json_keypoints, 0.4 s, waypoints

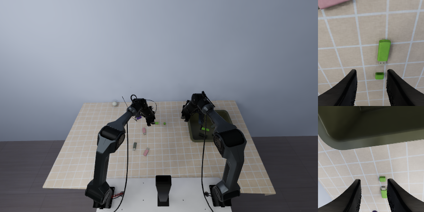R 429 -151 138, 19 23 -95, -97 20 -15, 33. L 429 52 73, 4 -31 -95, 100 -3 5, 33. Camera -70 9 866, 62 0 -78, -1 -100 -1
{"right": {"points": [405.4, -178.7, 252.4, 454.6, -156.0, 142.1, 403.0, -145.2, 134.1]}, "left": {"points": [424.0, 89.4, 186.3, 454.9, 50.8, 73.9, 402.2, 52.6, 71.1]}}

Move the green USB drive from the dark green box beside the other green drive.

{"right": {"points": [381.3, -320.2, 212.0, 418.7, -313.4, 95.0, 367.9, -296.4, 92.1]}, "left": {"points": [390.8, 74.0, 191.4, 418.3, 40.6, 76.3, 364.7, 42.2, 75.5]}}
